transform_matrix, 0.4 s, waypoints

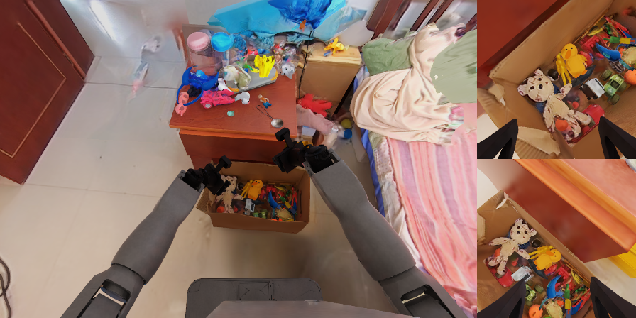R 586 -96 481, 50 38 -78, 61 -79 1, 56. L 546 125 358, 39 -44 -81, -76 -65 -1, 71. Base. Camera 161 60 1244, 47 0 -88, 0 -100 0
right matrix: 0.611 0.609 0.505 0.586 0.480 -0.793 0.376 -0.096 0.629 0.012 -0.777 0.481; gripper: 0.056
left matrix: 0.528 -0.756 0.388 0.546 -0.618 -0.655 -0.435 0.125 0.583 -0.010 -0.813 0.358; gripper: 0.071
base: 0.000 0.000 0.000

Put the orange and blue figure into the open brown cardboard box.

right matrix: 0.639 0.533 0.555 0.702 0.409 -0.846 0.342 -0.080 0.652 0.008 -0.758 0.549; gripper: 0.058
left matrix: 0.559 -0.686 0.466 0.542 -0.532 -0.728 -0.433 0.194 0.636 -0.006 -0.771 0.402; gripper: 0.072
